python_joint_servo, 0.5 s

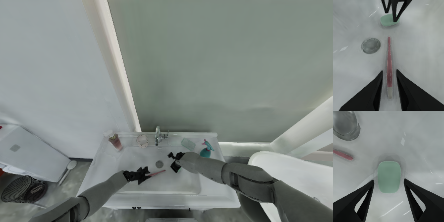R joints -41 -18 93 54 -63 -44 -5, 497 -40 35, 8 7 -99, 71 -71 1, 71. L joints 21 38 -72 -53 26 -20 30, 431 188 32, 24 -73 -64, -95 -31 1, 31. Torso joints -112. Base. Camera 159 58 1039, 71 -1 -71, 0 -100 1
right.servo_j([-0.710, -0.314, 1.626, 0.935, -1.091, -0.763, -0.095])
right.gripper.move(0.071)
left.servo_j([0.362, 0.660, -1.256, -0.931, 0.455, -0.349, 0.518])
left.gripper.move(0.031)
torso.move(-0.112)
base.move(0.000, 0.000, 0.000)

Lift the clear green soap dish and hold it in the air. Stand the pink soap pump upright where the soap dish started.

right.servo_j([-0.714, -0.368, 1.602, 1.062, -1.106, -0.809, -0.148])
right.gripper.move(0.028)
left.servo_j([0.362, 0.731, -1.250, -1.078, 0.455, -0.275, 0.509])
left.gripper.move(0.072)
